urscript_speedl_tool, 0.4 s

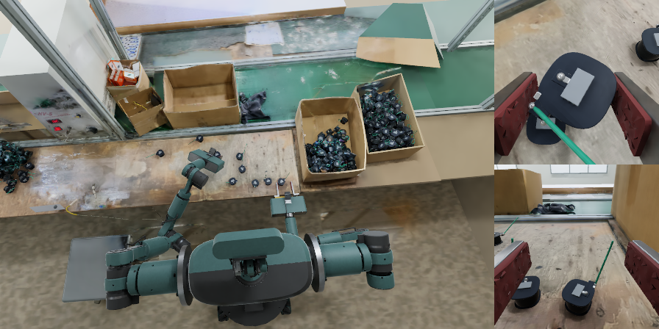R 157 1163 387, -9 10 99, 100 1 9, 58. L -173 1185 553, 31 75 59, 89 0 -46, 42. Camera 1257, -1 92 39, 100 1 0

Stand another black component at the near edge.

speedl(in_tool([0.000, 0.000, 0.000, 0.00, 0.00, 0.00]), a=5) # right
rq_move(86) # right
speedl(in_tool([0.002, 0.002, -0.006, 0.02, 0.01, -0.01]), a=5) # left
rq_move(220) # left
